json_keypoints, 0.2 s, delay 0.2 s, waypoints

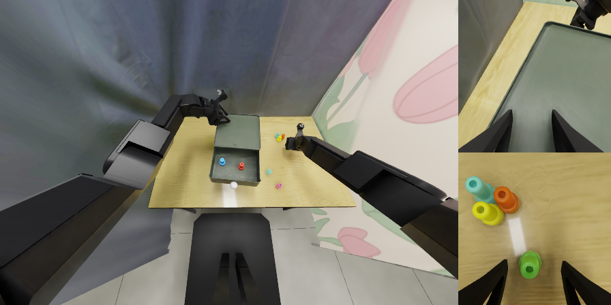R 622 -341 43, 47 -5 -88, -12 -99 0, 55. L 660 35 226, 23 -75 -62, -96 -28 -1, 40. Base. Camera 216 26 672, 49 -1 -87, 0 -100 0
{"right": {"points": [565.6, -334.3, 148.4, 626.5, -303.4, 42.8, 617.1, -378.2, 42.4]}, "left": {"points": [633.0, 124.8, 300.4, 631.6, 26.4, 225.3, 689.4, 43.4, 226.2]}, "base": [0.0, 0.0, 0.000]}

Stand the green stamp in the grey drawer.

{"right": {"points": [569.7, -334.2, 140.5, 630.6, -303.0, 34.8, 621.0, -378.7, 34.4]}, "left": {"points": [627.7, 123.8, 291.9, 625.9, 26.6, 215.4, 683.1, 43.3, 216.1]}, "base": [-0.1, -0.1, 0.000]}
